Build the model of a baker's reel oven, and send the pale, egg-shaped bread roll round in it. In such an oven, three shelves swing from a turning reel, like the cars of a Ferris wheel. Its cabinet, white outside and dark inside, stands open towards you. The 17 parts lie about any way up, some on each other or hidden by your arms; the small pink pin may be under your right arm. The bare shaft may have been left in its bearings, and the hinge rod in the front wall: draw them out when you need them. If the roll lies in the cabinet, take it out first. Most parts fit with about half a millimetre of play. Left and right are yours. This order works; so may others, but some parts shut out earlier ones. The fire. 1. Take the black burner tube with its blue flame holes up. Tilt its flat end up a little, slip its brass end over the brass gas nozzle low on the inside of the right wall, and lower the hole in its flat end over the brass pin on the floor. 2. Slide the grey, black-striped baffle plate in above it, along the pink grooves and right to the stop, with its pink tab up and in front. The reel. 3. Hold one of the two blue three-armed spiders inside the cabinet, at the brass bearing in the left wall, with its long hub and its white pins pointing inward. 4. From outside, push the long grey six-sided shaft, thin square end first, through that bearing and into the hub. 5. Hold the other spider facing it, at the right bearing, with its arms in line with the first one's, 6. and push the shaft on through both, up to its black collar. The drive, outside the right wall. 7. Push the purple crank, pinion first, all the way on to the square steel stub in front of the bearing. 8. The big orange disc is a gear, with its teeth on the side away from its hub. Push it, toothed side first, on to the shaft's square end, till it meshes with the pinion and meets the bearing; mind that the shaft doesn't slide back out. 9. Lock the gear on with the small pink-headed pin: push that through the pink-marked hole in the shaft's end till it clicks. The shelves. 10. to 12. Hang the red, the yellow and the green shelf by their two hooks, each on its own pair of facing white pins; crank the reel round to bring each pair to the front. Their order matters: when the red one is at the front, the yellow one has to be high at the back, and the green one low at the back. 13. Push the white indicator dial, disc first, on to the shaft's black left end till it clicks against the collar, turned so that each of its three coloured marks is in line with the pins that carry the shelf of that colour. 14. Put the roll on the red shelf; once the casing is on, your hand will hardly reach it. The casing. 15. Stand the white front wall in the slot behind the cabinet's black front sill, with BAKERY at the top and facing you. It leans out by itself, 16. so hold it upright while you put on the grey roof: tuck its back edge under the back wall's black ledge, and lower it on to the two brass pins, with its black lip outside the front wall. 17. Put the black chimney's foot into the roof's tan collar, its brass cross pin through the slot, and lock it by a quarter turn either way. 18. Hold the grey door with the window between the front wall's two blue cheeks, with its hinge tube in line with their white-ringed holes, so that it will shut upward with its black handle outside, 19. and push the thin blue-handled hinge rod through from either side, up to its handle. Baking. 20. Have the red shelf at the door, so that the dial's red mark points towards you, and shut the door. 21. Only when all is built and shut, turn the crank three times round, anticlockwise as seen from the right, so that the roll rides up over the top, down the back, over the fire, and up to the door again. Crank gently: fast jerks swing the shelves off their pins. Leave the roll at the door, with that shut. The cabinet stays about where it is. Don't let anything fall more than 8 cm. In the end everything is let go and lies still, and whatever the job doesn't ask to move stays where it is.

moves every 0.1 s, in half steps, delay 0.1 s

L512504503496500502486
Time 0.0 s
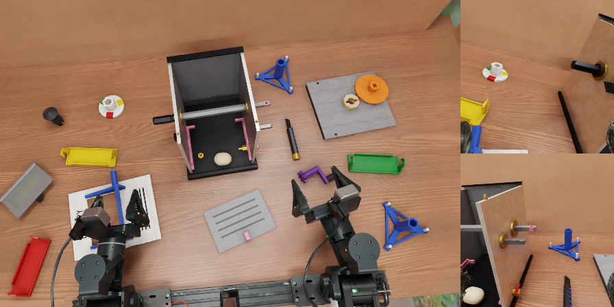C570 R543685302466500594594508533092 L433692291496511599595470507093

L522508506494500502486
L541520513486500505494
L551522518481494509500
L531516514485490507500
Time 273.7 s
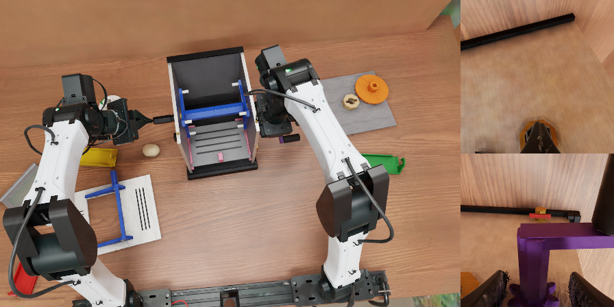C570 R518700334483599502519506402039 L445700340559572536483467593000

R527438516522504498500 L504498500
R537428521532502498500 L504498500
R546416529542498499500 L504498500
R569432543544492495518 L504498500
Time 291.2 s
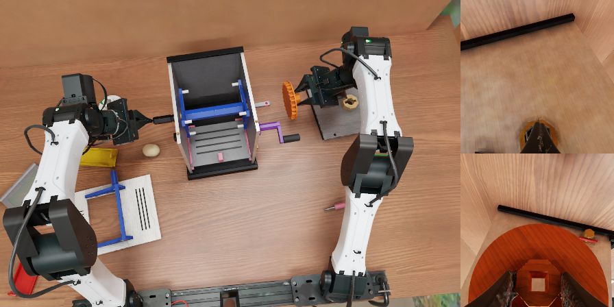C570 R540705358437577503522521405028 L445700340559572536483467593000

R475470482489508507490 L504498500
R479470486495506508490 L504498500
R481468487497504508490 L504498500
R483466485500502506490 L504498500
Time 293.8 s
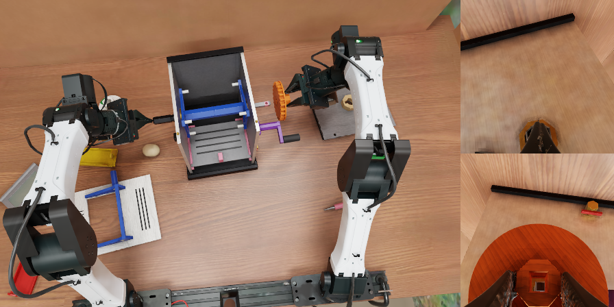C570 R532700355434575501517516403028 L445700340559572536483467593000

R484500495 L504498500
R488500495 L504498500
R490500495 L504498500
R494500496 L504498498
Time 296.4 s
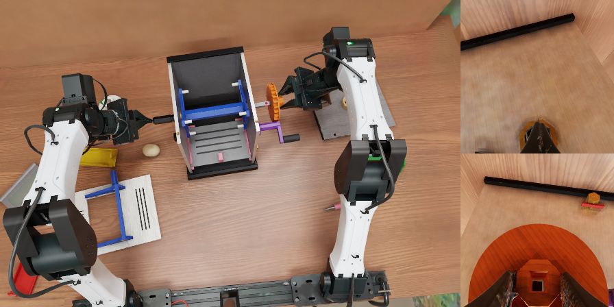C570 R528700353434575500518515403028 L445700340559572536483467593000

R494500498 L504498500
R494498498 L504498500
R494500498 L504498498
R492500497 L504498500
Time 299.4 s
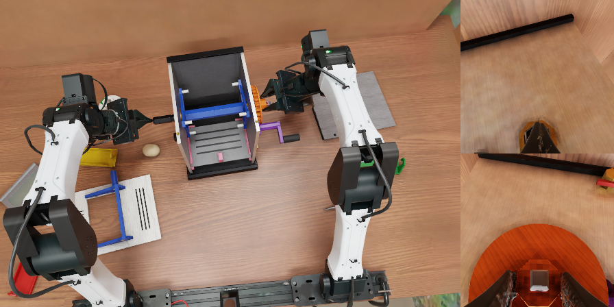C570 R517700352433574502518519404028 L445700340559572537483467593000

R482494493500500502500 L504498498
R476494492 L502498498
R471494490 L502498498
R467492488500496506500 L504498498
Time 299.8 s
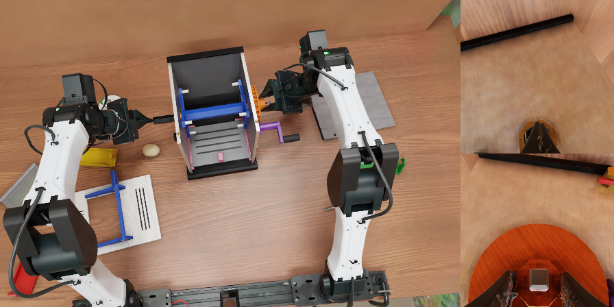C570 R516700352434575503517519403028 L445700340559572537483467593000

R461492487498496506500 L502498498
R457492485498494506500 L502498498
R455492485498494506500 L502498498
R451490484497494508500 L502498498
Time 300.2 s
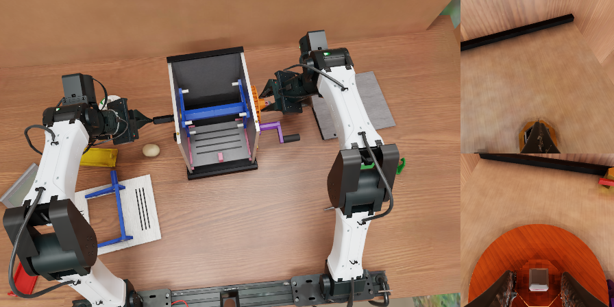C570 R516700352434575504517520403028 L445700340559572537483467593000

R451490484497494508500 L504498498
R453492485497494510500 L502498498
R455492485497494510500 L502498498
R459492485495494510500 L502498498
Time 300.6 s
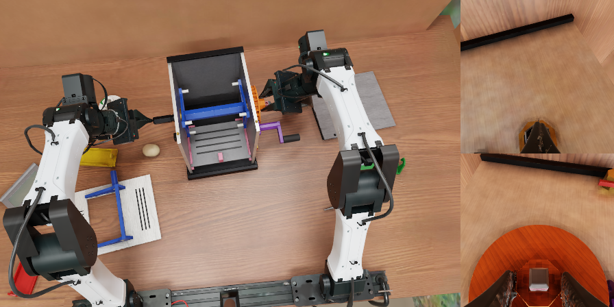C570 R516700352435576505516520403028 L445700340559572537483467593000

R465494487497494510500 L504498498
R471496490497494508500 L502498498
R473496490497494508500 L502498498
R476496492497494508500 L504498498
R482498495498494506500 L502498498
R484498495498496506500 L502498498
R488498499498496506500 L502498498
R492500499498496506500 L502498498
R490500499500496506500 L504498498
R490498499500496506500 L504498498
R490500499498496506500 L502498498
R490500497498496506500
R490500499500496506500 L504498498
R490500499500496506500 L504498498
R490500499498496506500 L502498498
R490500497498496506500 L502498498
R490500499500496506500 L502498498
R490500499498496506500 L502498498
R490500497498496506500 L504498498
R490498499500496506500 L504498498
R490498499500496506500 L502498498
R490500499498496506500 L502498498
R490500499498496506500 L502498498
R490498499500496506500 L504498498
R490500499500496506500 L504498498
R490500499498496506500 L502498498
R490500497498496506500 L502498498
R490500499500496506500 L502498498
R490498499498496506500 L502498498
R490500499498496506500 L502498498
R490498499500496506500 L504498498
R490498499500496506500 L502498498
R490500499498496506500 L502498498
R490500499498496506527 L502498498
R490498499500496506527 L502498498
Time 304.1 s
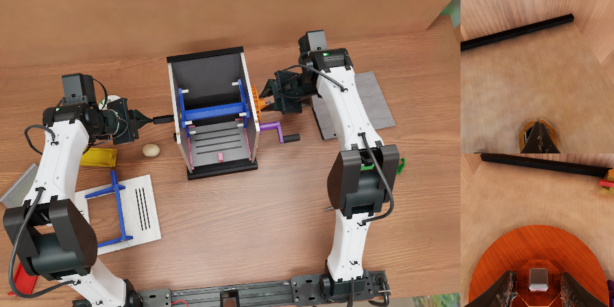C570 R516700352435576504516520403034 L445700340559572537483467593000

R494500502500496504515 L502498498
R500504504 L504498498
R502506504 L502498498
R502506506 L502498498
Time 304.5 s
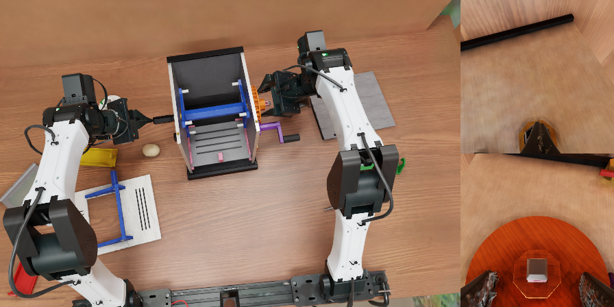C570 R515699351433574503517519403054 L445700340559572537483467593000

R504506506 L504498498
R504506506 L502498498
R502506506 L502498498
R504506506 L502498498
R506504506 L502498498
R510500507
R522492508 L502498498
R531486508 L504498498
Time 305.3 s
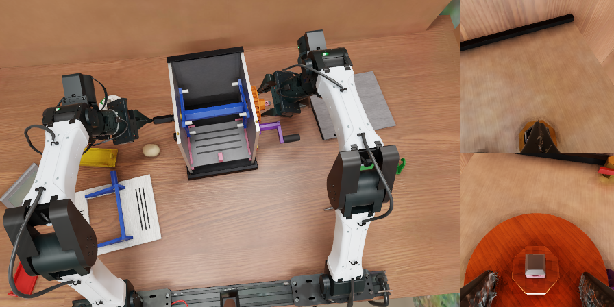C570 R515698350433574502517519403054 L445700340559572537483467593000

R551476512506498496500 L504498498
R571470515510500495500
R591462517519498491495
R601454513525496486495
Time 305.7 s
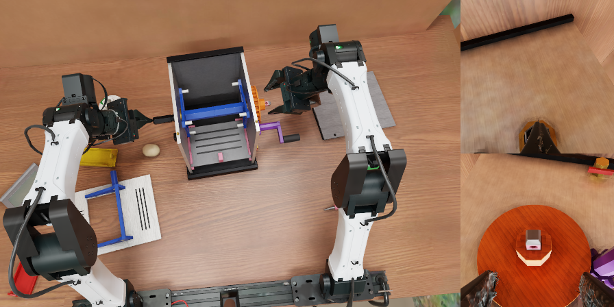C570 R521692350433574503517519403053 L445700340559572537483467593000

R604458508529494482492
R602462501532494478494
R591470495528494478500
R592494483516496477500
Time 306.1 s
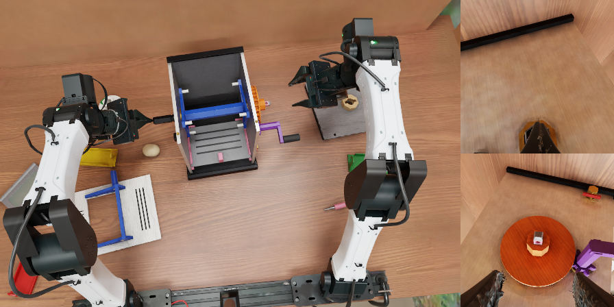C570 R535684350437577513518531407045 L445700340559572537483467593000

R594520473506498478500
R590536470500498478500
R587548464495498480500
R583552458491498479500
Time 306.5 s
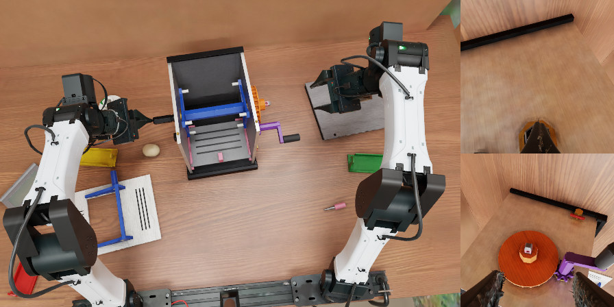C570 R548684347443580517520534408045 L445700340559572537483467593000

R584554454491500479500
R564542469493500483500
R561540464493500483500
R565544457491498483500
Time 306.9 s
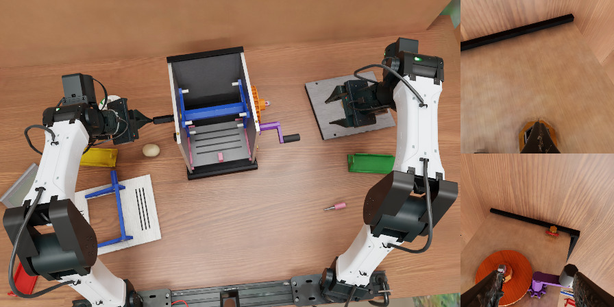C570 R557690340448584514521528406045 L445700340559572537483467593000

R574550445489500483500
R561540462493500485500
R557540458493498485500
R558544448491498485500
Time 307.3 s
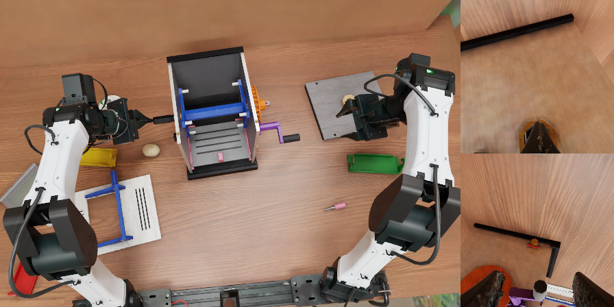C570 R565695333452587511520523405045 L445700340559572537483467593000

R563550434487498485500
R554540452491498487500
R548540449489496487500
R549542439489496487500
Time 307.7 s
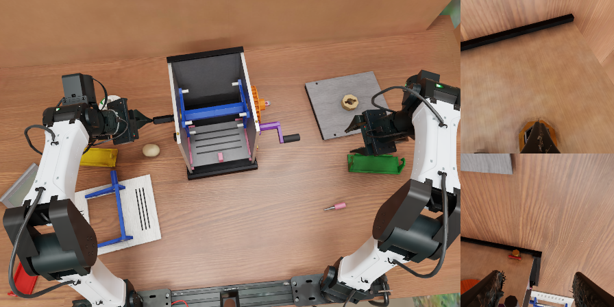C570 R571700325455589507520518404045 L445700340559572537483467593000

R554548426485496487500
R546538445489496489500
R540538443489494489500
R537542433487494491500
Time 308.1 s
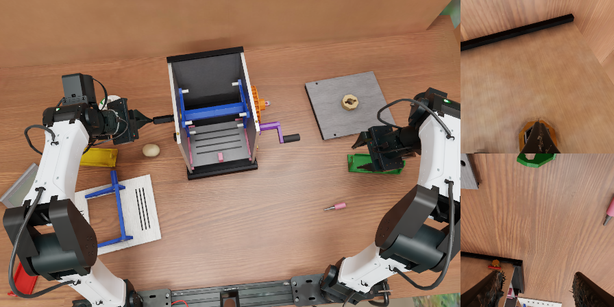C570 R575704316458591503521513403045 L445700340559572537483467593000

R540546419485496491500
R534536440489496491500
R528540444489494491500
R522542445488494493500
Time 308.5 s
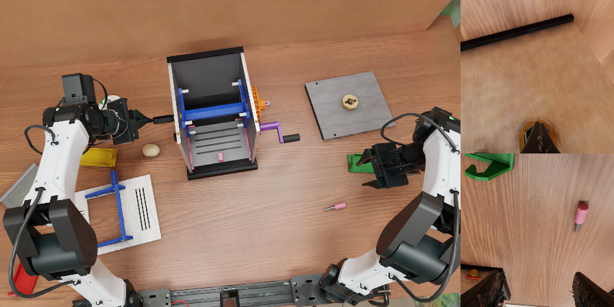C570 R579709306459591499521508403045 L445700340559572537483467593000

R520544441486494495500
R520538451488496495500
R515536461490496493500
R512534467492496495500
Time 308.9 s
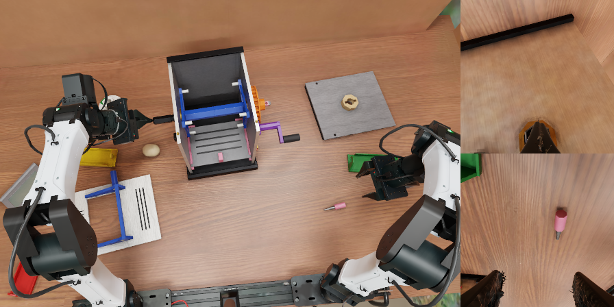C570 R580714300460591495522504402045 L445700340559572537483467593000

R510532469492496495500
R510528473492496497500
R510526475492496497500
R512522479492498495500
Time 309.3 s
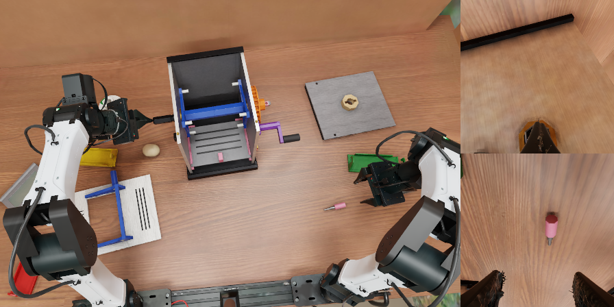C570 R579717297460592494523503403045 L445700340559572537483467593000

R509524481492498495500
R507524482492498495500
R507524482492498497500
R507520482492498497500
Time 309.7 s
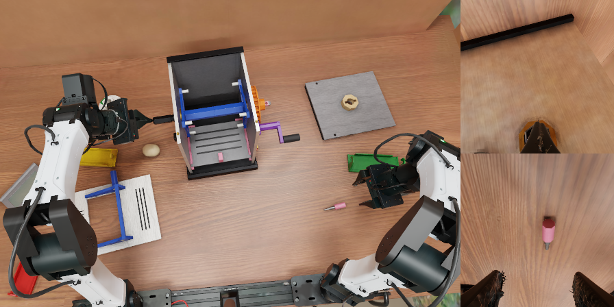C570 R579719296461592494523503403045 L445700340559572537483467593000

R509516485492500497500
R509514485492500497500
R511514487492500497500
R511514487492500497500
R511514487492500497500
R509514487492500497500
R509514487492500497500
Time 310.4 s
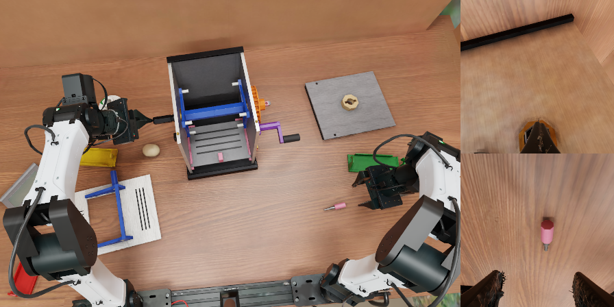C570 R579720296461592493523503403045 L445700340559572537483467593000

R507512488494498498500
R507512488494498498500
R507512488494498500500
R507510488494500500500
R507510490
R507510490
R507510490
R507510490
R507510490
R507510490
R505510492
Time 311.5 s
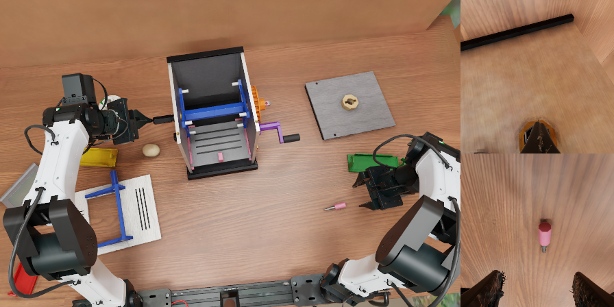C570 R579720295462592493523502403045 L445700340559572537483467593000

R502510494
R502508496
R500508496
R500508496
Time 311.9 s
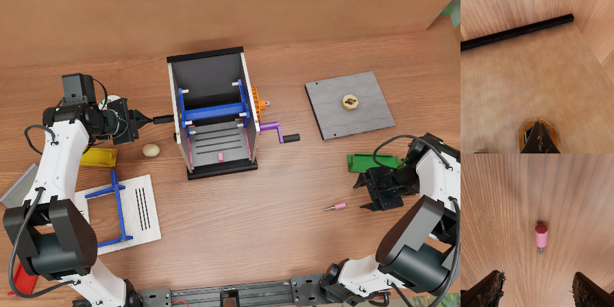C570 R580721295462592492523501403045 L445700340559572537483467593000

R500508496
R500506496
R498512498
R498518498
R492530495
R486540493496498502500
R482548493
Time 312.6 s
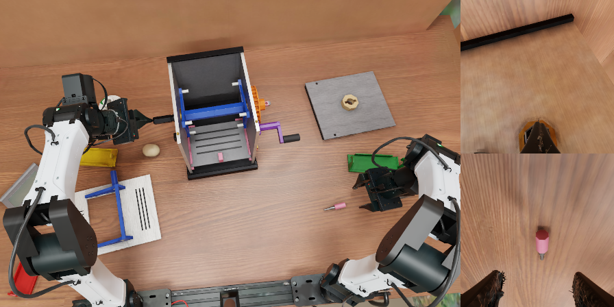C570 R580723295463593493523502403045 L445700340559572537483467593000

R478550492494498502500
R480538493494498502500
R480534493494498502500
R484532495
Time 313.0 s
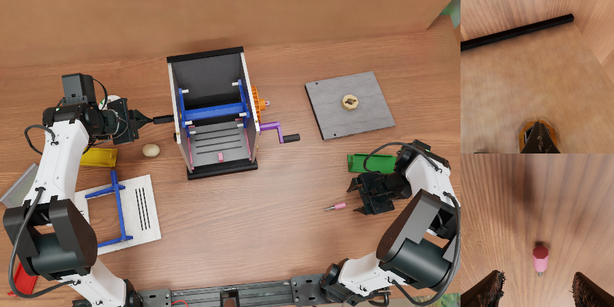C570 R578730294464593493524502403045 L445700340559572537483467593000

R484530493494500502500
R484526493492500503500
R486524495494500502500
R486524495494500502500
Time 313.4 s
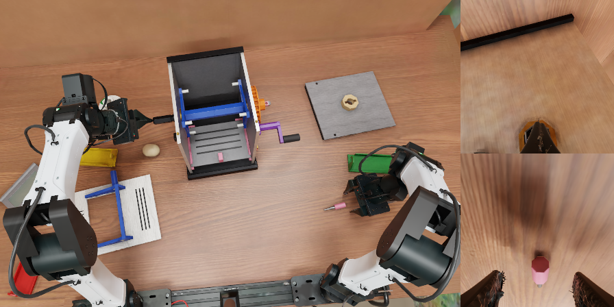C570 R577733294464593493525502403045 L445700340559572537483467593000

R484522493494502502500
R484524493494502504500
R486520495494500504500
R486516495494500504500
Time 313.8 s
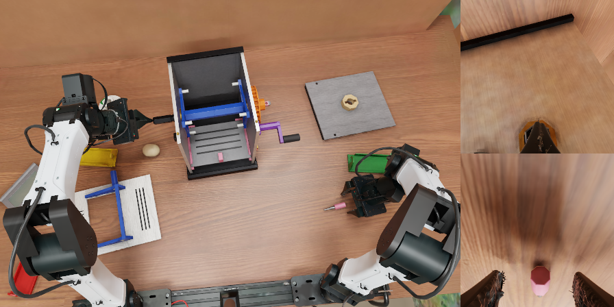C570 R576736293464593493524502403045 L445700340559572537483467593000

R488512497
R490510495
R492508497
R492508495
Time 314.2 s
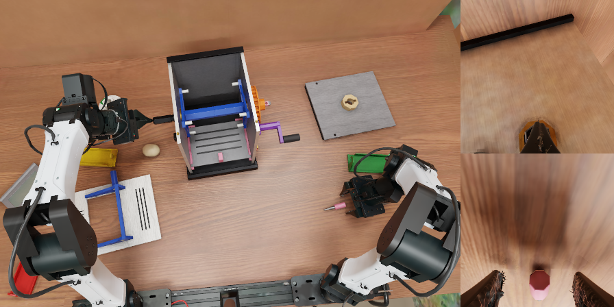C570 R576737293464593493525502403045 L445700340559572537483467593000

R492508497
R492508497
R492508497
R492508497
R492508497
R494506498
R496502500
hold
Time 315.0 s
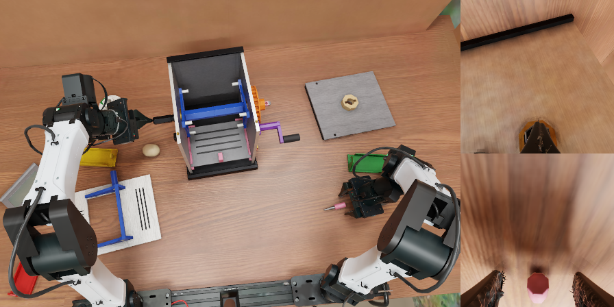C570 R575738293464593491525500403045 L445700340559572537483467593000

hold
R498502500500500500460
R498502500500500500460
R498500500500500500481
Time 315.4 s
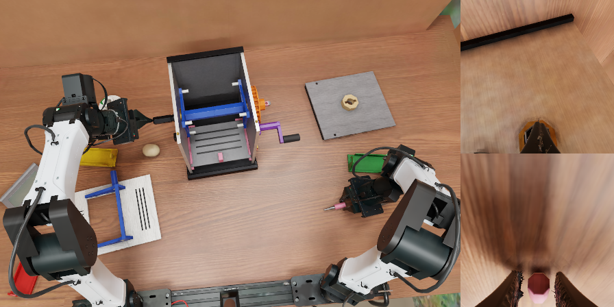C570 R575738293464593491524500403017 L445700340559572537483467593000

R498500498498500500488
R498500498498500500488 L502498498
R500500500500500500488
hold
hold
L502498498
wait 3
L502498498
hold
R498494500
R498488500 L504498498
R500474504502498500490
R499458510504496500490
R500440532514490499490
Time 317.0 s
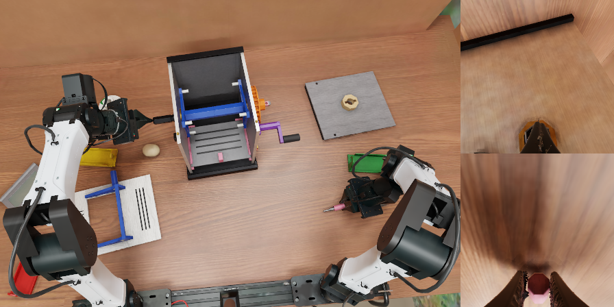C570 R574737291462592488524498403013 L445700340559572537483467593000

R502426558524482498490
R494420578534472500490
R486420587538466505490
R477418591542462507490
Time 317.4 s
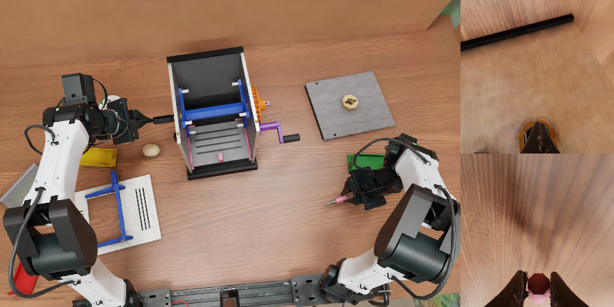C570 R573729298463593491533504406013 L445700340559572537483467593000

R471416590542460507490
R466416584541458509490
R460414579541456509490
R456414575541456511490
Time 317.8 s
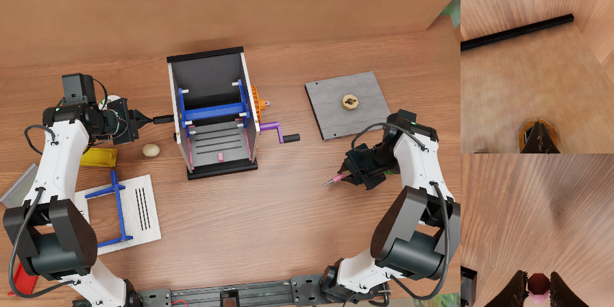C570 R569718310462592499551520416013 L445700340559572537483467593000

R453412571541456511490
R449412564541456511490
R445412560539456511490
R442412554539456513490
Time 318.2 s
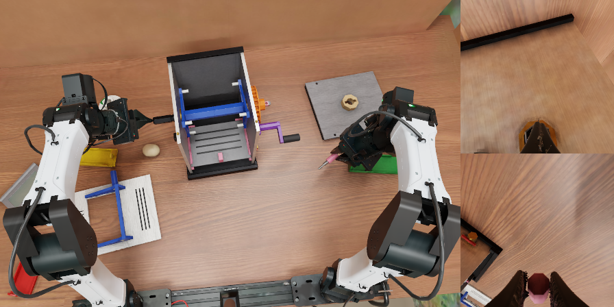C570 R562707321458590507566536434013 L445700340559572537483467593000

R440410552539456513490
R439412544537456513490
R435412541537456513490
R433410535539456513490
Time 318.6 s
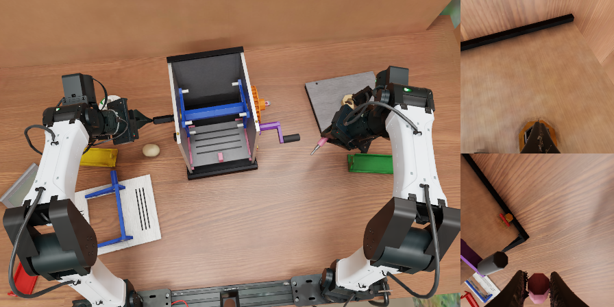C570 R553694328452587513576548457013 L445700340559572537483467593000

R434410529539456513490
R438420526539456513490
R442430524539456511490
R452450523539456511490
